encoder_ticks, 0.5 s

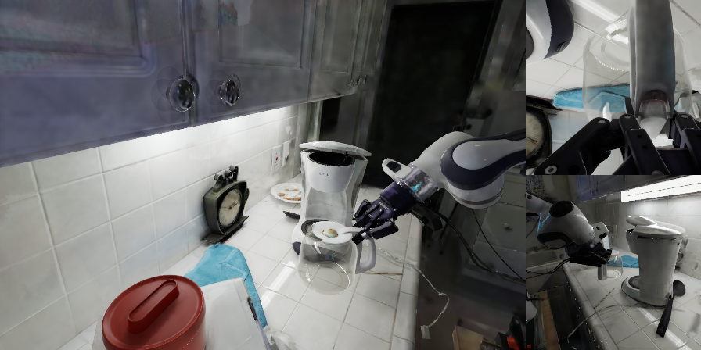R joints 29 -46 -64 -158 -1 153 -66, 437 -131 160, 56 41 -72, -57 82 2, 29. Camera 380 523 550, 41 -84 -36, -89 -46 4
2383,1523,1320,247,2038,3793,1299,29

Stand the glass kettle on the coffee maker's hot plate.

2235,1633,1623,152,2094,4044,1640,0
